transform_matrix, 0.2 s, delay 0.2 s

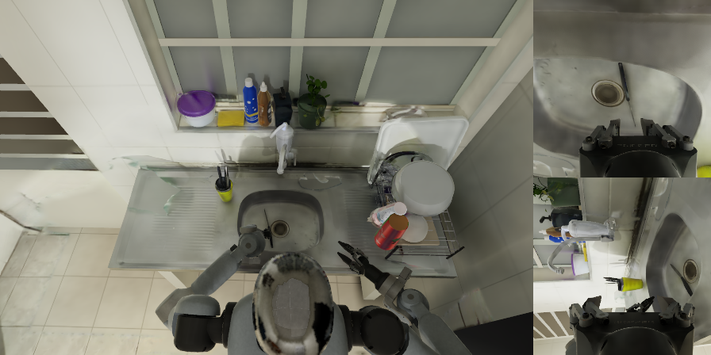R 303 -205 193, 69 70 -17, -12 -12 -99, 85. L 427 85 43, 51 -12 -85, -1 99 -15, 32. Camera -101 30 1287, 54 3 -84, 3 -100 -2
right matrix: 0.711 -0.121 0.692 0.303 -0.703 -0.123 0.700 -0.205 0.001 -0.985 -0.173 0.193; gripper: 0.085
left matrix: -0.859 -0.010 0.512 0.427 -0.084 0.989 -0.121 0.085 -0.506 -0.147 -0.850 0.043; gripper: 0.032

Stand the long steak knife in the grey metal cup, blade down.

right matrix: 0.712 -0.121 0.692 0.303 -0.702 -0.124 0.701 -0.205 0.001 -0.985 -0.173 0.193; gripper: 0.086
left matrix: -0.962 -0.167 0.215 0.427 -0.169 0.986 0.013 0.056 -0.214 -0.024 -0.977 -0.032
